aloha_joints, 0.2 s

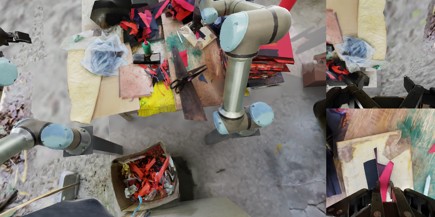R joints 94 -56 91 -125 -91 -17, 643 -301 29, -2 0 -100, -36 93 0, 20. L joints 72 -127 113 -103 -81 -16, 371 539 414, 45 2 -89, -2 100 2, 87. Camera -164 -9 1043, 28 -2 -96, -11 -99 -1
[1.259, -2.210, 1.973, -1.792, -1.418, -0.277, 0.99, 1.633, -0.973, 1.593, -2.188, -1.580, -0.295, 0.23]

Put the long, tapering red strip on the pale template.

[1.259, -2.210, 1.973, -1.792, -1.418, -0.277, 0.99, 1.633, -0.969, 1.594, -2.189, -1.580, -0.296, 0.00]
